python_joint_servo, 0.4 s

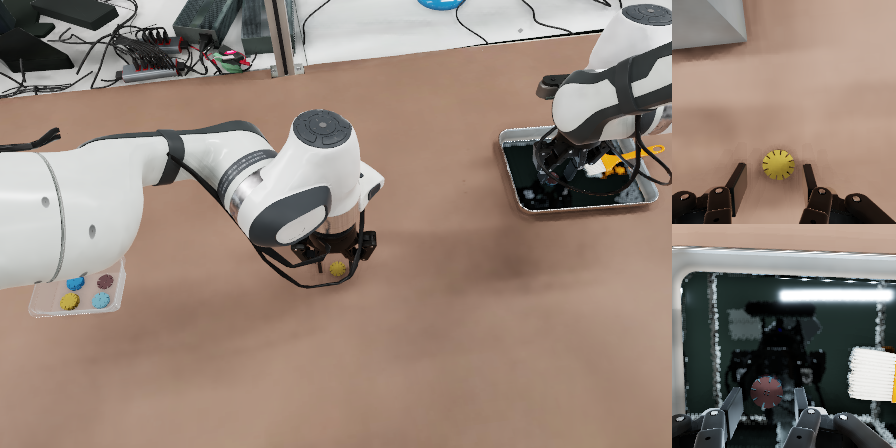R joints 1 30 1 -117 3 148 0, 588 -503 21, -2 2 -100, 1 -100 -2, 49. L joints -43 53 -14 -77 14 129 -55, 448 -52 24, 0 0 -100, -9 -100 0, 50. Camera 57 -42 799, 52 -2 -85, -11 -99 -4
right.servo_j([0.015, 0.532, 0.017, -2.050, 0.046, 2.583, -0.003])
right.gripper.move(0.049)
left.servo_j([-0.748, 0.928, -0.237, -1.352, 0.253, 2.246, -0.953])
left.gripper.move(0.050)

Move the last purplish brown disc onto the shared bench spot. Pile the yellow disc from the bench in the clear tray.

right.servo_j([0.020, 0.539, 0.015, -2.053, 0.056, 2.609, -0.018])
left.servo_j([-0.746, 0.944, -0.238, -1.333, 0.251, 2.238, -0.951])
